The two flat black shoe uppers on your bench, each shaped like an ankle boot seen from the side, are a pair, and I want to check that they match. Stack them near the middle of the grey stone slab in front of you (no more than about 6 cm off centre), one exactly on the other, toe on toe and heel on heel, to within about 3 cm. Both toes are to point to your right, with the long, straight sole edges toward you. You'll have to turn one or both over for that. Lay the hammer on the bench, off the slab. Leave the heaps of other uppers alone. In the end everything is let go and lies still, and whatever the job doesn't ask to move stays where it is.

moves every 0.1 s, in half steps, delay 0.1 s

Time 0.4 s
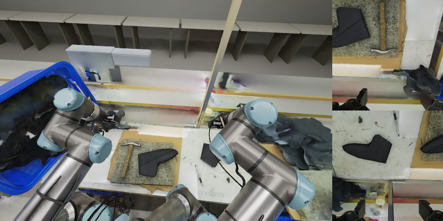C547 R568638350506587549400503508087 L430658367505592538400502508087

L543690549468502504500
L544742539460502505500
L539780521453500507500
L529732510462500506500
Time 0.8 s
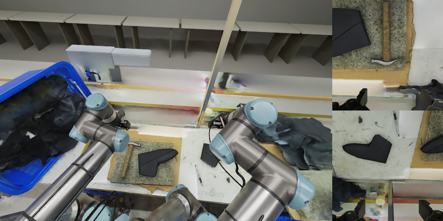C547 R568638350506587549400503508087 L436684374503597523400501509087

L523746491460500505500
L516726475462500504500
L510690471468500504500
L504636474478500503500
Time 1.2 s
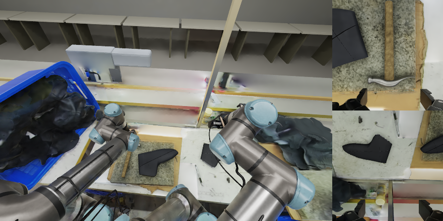C547 R568638350506587549400503508087 L439713373501600506400500509087

L501584482486500501500
L501544488492500501500
L500522494
L500510496
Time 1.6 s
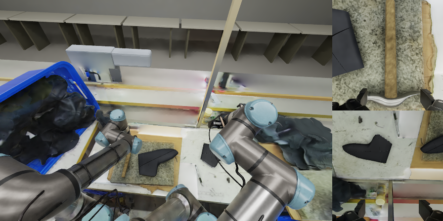C547 R568638350506587549400503508087 L439723371500600500400500508087

L500506498
hold
hold
hold
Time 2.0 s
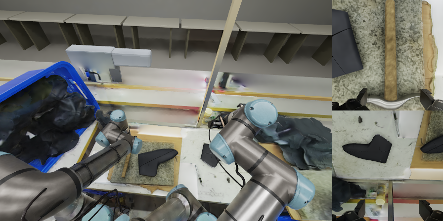C547 R568638350506587549400503508087 L439724371500600500400500509087

R500504502500502502500
R499516510497504510500
R497536522493508520500
R492562538488514533500
R485588549483522547500
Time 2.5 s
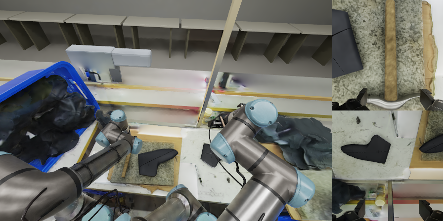C547 R568642352501588547401496511087 L439724371500600500400500509087

R476614561476530559500
R466638568468536568500
R451658571457542575500
R437674570449548579500
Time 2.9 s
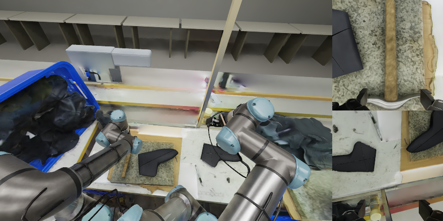C547 R565655359486591539406475524087 L439724371500600500400500509087

R424688565439552580500
R408696556431554580500
R397700546421556575500
R386698533415556571500
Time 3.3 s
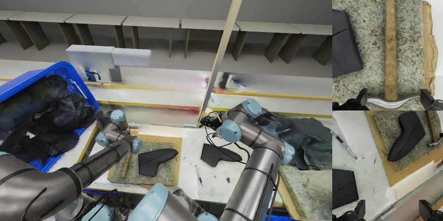C547 R554680368458589519430455555087 L439724371500600500400500509087

R378694520410556564500
R375684508406552556500
R376672496407548548500
R383656486411544540500
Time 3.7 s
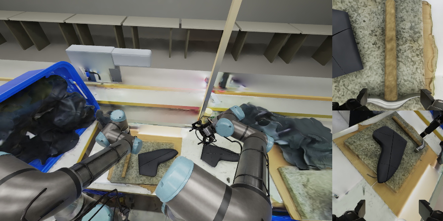C547 R542700370441580500453465581087 L439724371500600500400500509087

R391638479418538533500
R405616476426532525500
R421592477439524520500
R443566480455516513500
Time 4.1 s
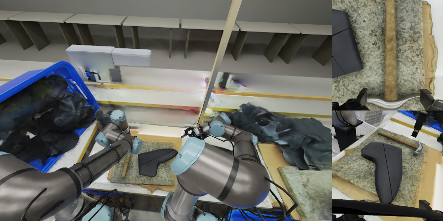C547 R528717367429568484470491595087 L439724371500600500400500509087

R463542486471510508500
R479524491484506505500
R488514495490504503500
R494508498
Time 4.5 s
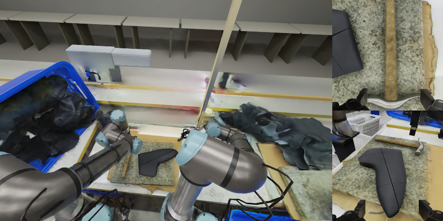C547 R525721366426565480474499596087 L439724371500600500400500509087

R496504500
hold
hold
hold
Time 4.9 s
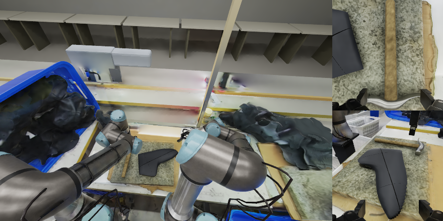C547 R525722366426564480474501597087 L439724371500600500400500509087

hold
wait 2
R494510498 L500508502500500500477
R486518497 L502516502500498500477
R480528497502498498500 L502524504500498500477
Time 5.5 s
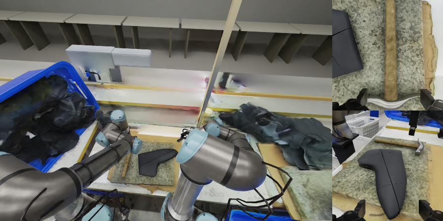C547 R524722366426564480474501597087 L439724371500600500400500509087

R474536494 L502530502
R472538494 L502534502500498500492
R470540494 L502536502
R470540492 L502536502
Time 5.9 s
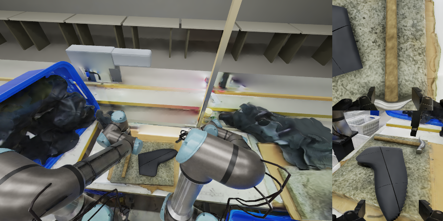C547 R521727365426565480474500596087 L440728371500600500400500508064

R472538492 L502534502
R472534492 L502532500
R474532492 L500530500
R474528492 L500528498
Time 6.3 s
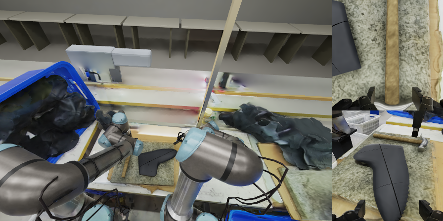C547 R518730365426565480473500596087 L440731372500600500400500507065

R476526492 L500526498
R478522495 L500522498
R480520495 L500520498
R482518495 L500518498
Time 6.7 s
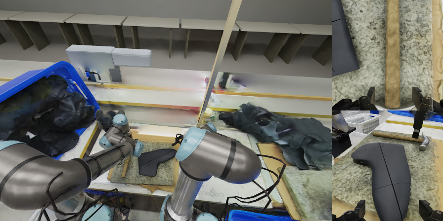C547 R515734364426565480473500596087 L440734372500600500400500507065

R484516495 L500518498
R486516495 L500516498
R486514495 L500516498
R488512495 L500514498
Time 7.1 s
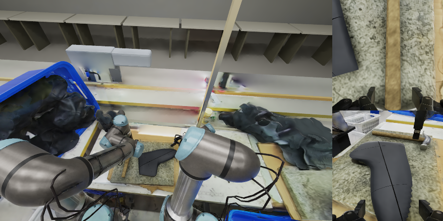C547 R514735364426565480473500596087 L440736372500600500400500507065

R488512495 L500514498
R490510495 L498512498
R490510495 L498510496
R492508495 L498510496
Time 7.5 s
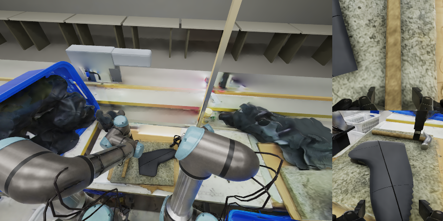C547 R512736363426565480473500596087 L440737372500600500400500507065

R492508495 L498508496
R492508497 L500508498
R494508498 L500508498
R494508498 L500508498
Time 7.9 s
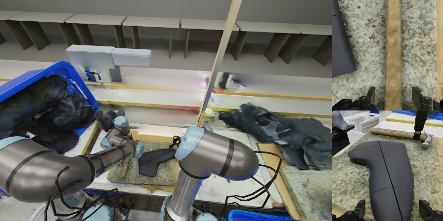C547 R511737363426565480473500596087 L440738372500600500400500507065

R494508498 L500508498
R494506496 L500508498
R494506496 L498508498
R492506495 L498508498
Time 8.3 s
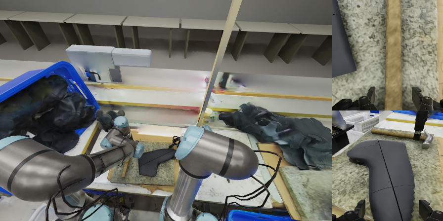C547 R511738363426565480473500596087 L440738372500600500400500507065

R492506497 L498510498
R494506498 L498508498
R496506498 L498506498
R498504498 L498506498
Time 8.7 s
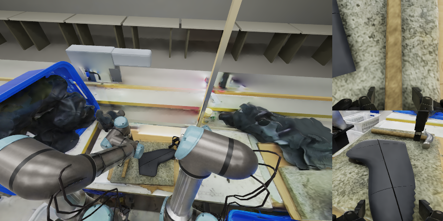C547 R510738363426565480473500596087 L440739372500600500400500507065

R498502498 L500504498
L500504498
hold
hold
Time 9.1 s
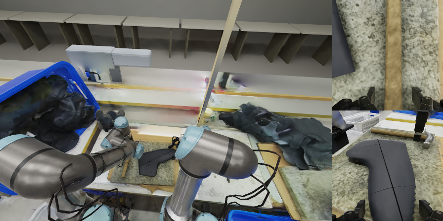C547 R510739363426565480473500596087 L440739372500600500400500507065

hold
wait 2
R500500500500500500460 L500498500502500500460
R500500500500500500460 L500498500502500500460
R500500500500500500460 L500498500502500500460
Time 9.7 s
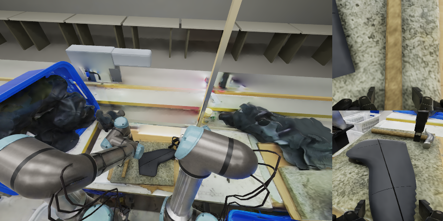C547 R510739363426565480473500596081 L440740372500600500400500507057

hold
R500500500500500500460 L500496500500500500460
R500500500500500500460 L500498500500500500465
R500500500500500500460 L500498500500500500470
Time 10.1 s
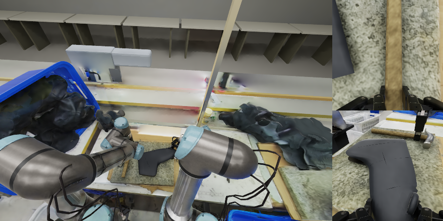C547 R510739363426565480473500596066 L440739372500600501400500507030

R500500500500500500460 L500498500500500500470
L500490500500500500470
L500482500
L500476502
L500472502
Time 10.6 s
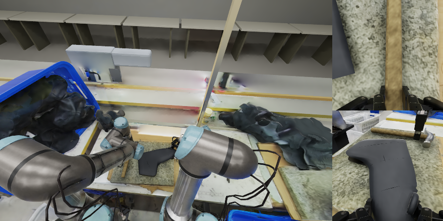C547 R510739363426565480473500596066 L440738371500600501400500507030

L500472502
L500472502
L500474502
L500476502
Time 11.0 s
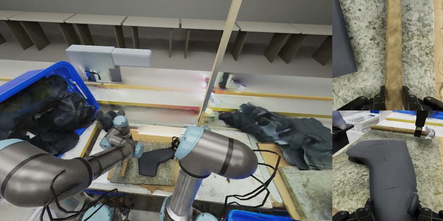C547 R510739363426565480473500596066 L440735371500600501400500507030

L500478502
L500482502
L500484502
L500486502
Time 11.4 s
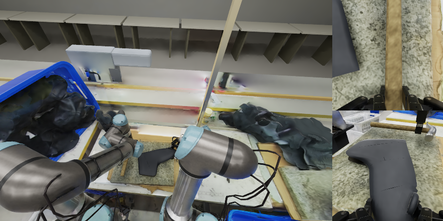C547 R510739363426565480473500596066 L440732371500600501400500507030

L500486502
L500488502
L500488502
L500490502
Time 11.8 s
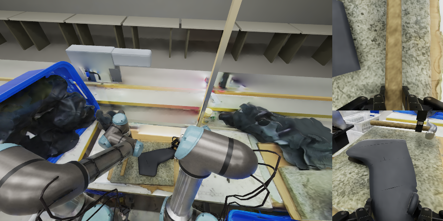C547 R510739363426565480473500596066 L440731371500600501400500507030

L500490502
L500490502
L500490502
L500490502
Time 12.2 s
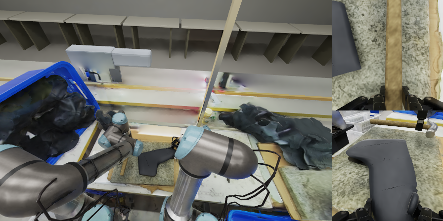C547 R510739363426565480473500596066 L440730371500600501400500507030

L500490502
L500492502
L500492502
L500492502
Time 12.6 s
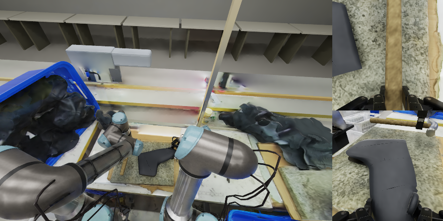C547 R510739363426565480473500596066 L440729371500600501400500507030

L500492502
L500494502
L500496502
hold
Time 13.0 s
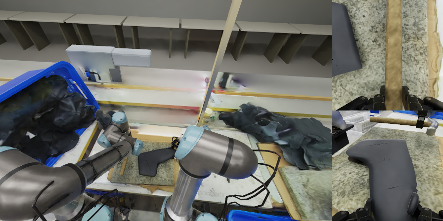C547 R510739363426565480473500596066 L440728372500600501400500507030

hold
L482500507
L429504519
L356512529
L282520530
L232526521
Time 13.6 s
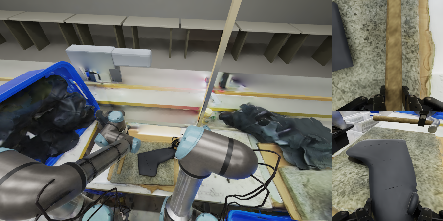C547 R510739363426565480473500596066 L425729375500600501400500507030

L279522510
L286522496
L330518487
L380514488
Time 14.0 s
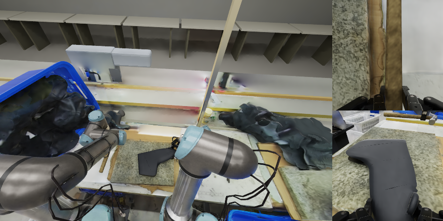C547 R510739363426565480473500596066 L399731375500600501400499507030

L424510491
L460506495
L480504497
L492502499
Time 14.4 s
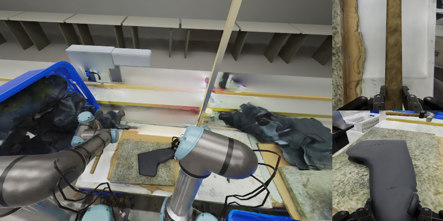C547 R510739363426565480473500596066 L391732374500600501400500507030

hold
L506500500
L508500501
L508500501
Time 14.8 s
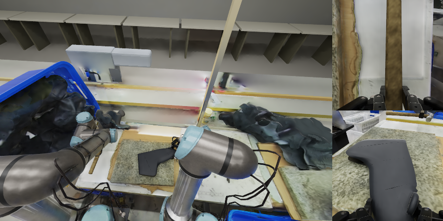C547 R510739363426565480473500596066 L391732374500600501400500507030

L508500501
L506500500
hold
hold
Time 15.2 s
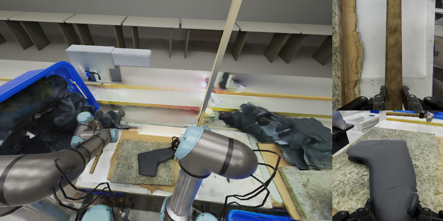C547 R510739363426565480473500596065 L392732374500600501400500507030

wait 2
L496524500
L496570500
L498592500
L498584498
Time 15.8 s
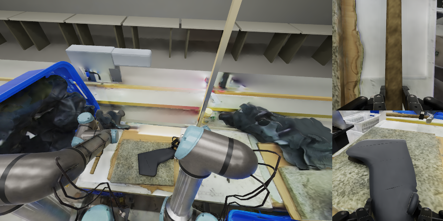C547 R510739363426565480473500596065 L392738374500600501400500507030

L498560498
L498536498
L498520498
L498510500
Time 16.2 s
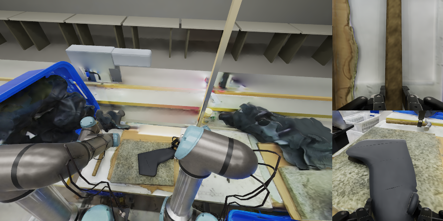C547 R510739363426565480473500596065 L392743374500600501400500507030

L500506500
hold
hold
hold
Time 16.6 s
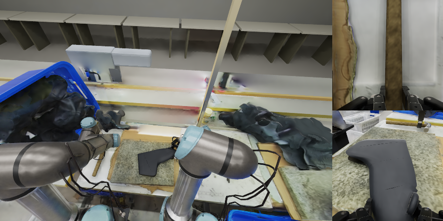C547 R510739363426565480473500596065 L392744374500600501400500507030

L500498500498500500540
L500498500498500500540
L500498500498500500540
L500496502500500500540
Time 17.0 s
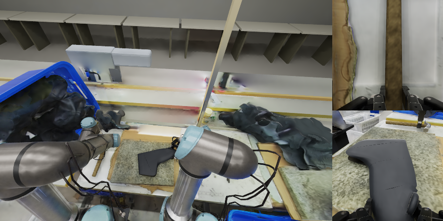C547 R510739363426565480473500596065 L392744374500600500400500507038

L500496500500500500540
L500496500500500500534
L500486500500500500519
L500474500500500500517
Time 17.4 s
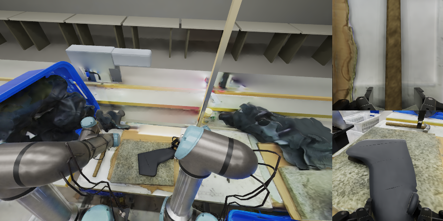C547 R510739363426565480473500596065 L392743374500600500400500507077

L500462500502500500510
L500456500
L500452500
L500450502
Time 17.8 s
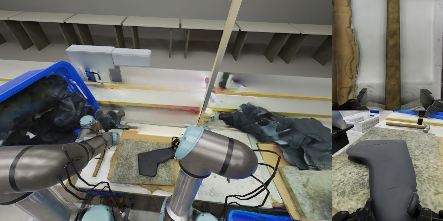C547 R510739363426565480473500596065 L392738374500600500400500507087

L500450502
L500454502
L500466500
L500476500
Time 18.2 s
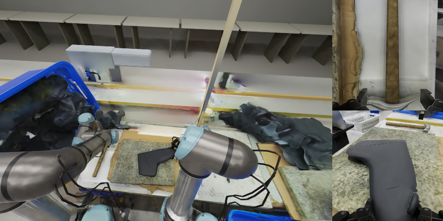C547 R510739363426565480473500596065 L392733374500600500400500507087

L500486500
L500492500
hold
hold
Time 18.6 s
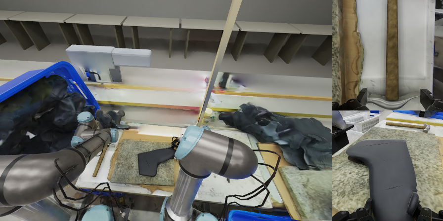C547 R510739363426565480473500596065 L392732374500600500400500507087

L500492502
L499476508498500496500
L499448516497500492500
L496412524497500486500
L496372530495500482500
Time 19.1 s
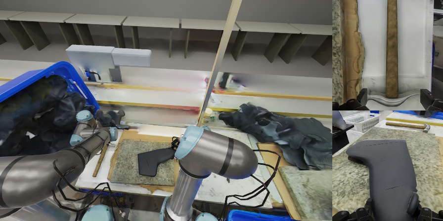C547 R510739363426565480473500596065 L392726376503600499400503507087

L496334528495500478500
L495298520496500474500
L496270506498500472500
L497250490498500470500
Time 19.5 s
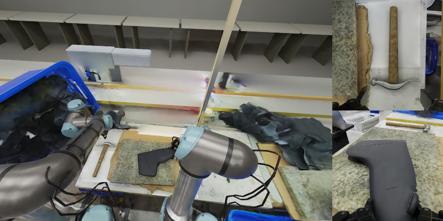C547 R510739363426565480473500596065 L391707379511599498401511507087

L500240472498498470500
L502298472499498478500
L507304460499498478500
L509314452501498480500
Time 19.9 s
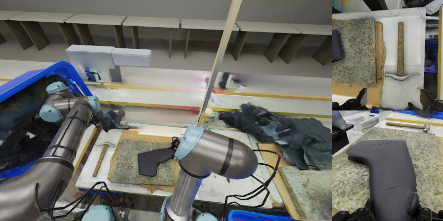C547 R510739363426565480473500596065 L391679376522597497403522507087

L512318445501498480500
L512336445501498482500
L511372455501500486500
L508416468501500490500
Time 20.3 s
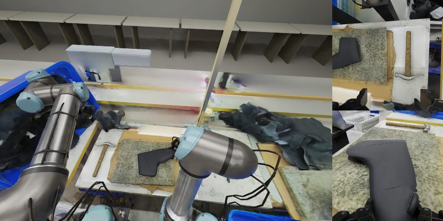C547 R510739363426565480473500596065 L392658370530595498405530506087

L505452480500500494500
L503476490
L500488496
L500496498
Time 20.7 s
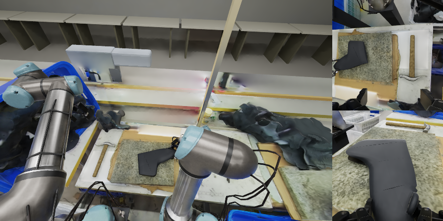C547 R510739363426565480473500596065 L393652368532595498405532506087

hold
hold
hold
R498486504504492494490
R493446516511472481490
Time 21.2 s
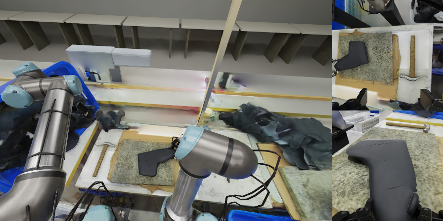C547 R510739363427565480473500596065 L393652368532595498406532506087

R480378529525446461490
R462292538540418442490
R440202528555398425490
R447240519548416439490
